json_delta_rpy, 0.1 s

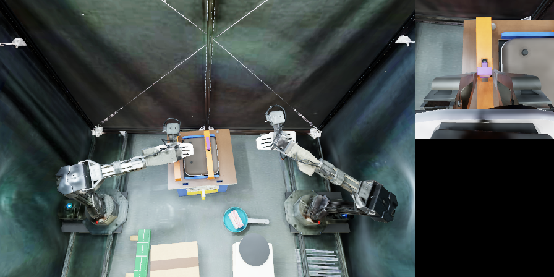R 253 -241 308, 63 13 -76, -19 98 1, 28. L 231 138 207, 51 5 -86, 9 -100 0, 20. Camera -223 18 1238, 45 -2 -90, 0 -100 2

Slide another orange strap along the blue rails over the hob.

{"right": {"grip": 0.47}, "left": {"position": {"x": -1.0, "y": -6.5, "z": 1.3}, "grip": 0.00}}
